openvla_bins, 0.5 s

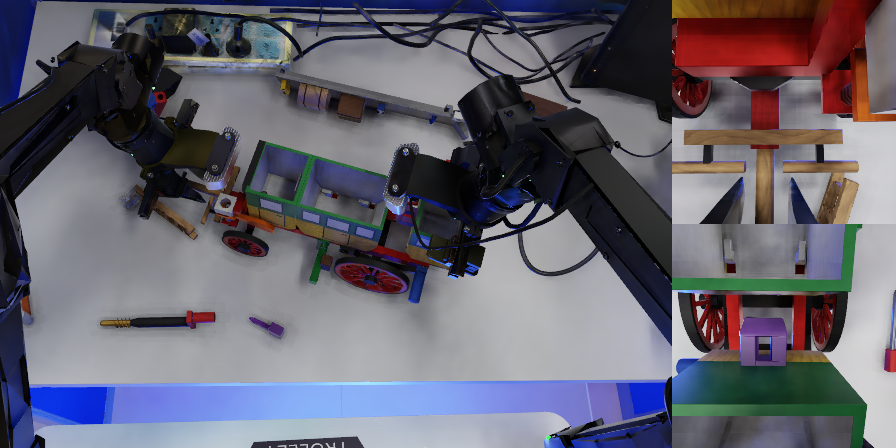R 128 2 785, -30 29 91, 29 -88 37, 70. L -180 -49 885, 42 47 78, -28 88 -38, 27. Camera 856, 6 -38 -92

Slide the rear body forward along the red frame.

126 131 136 128 128 128 85 128 128 128 128 128 128 76
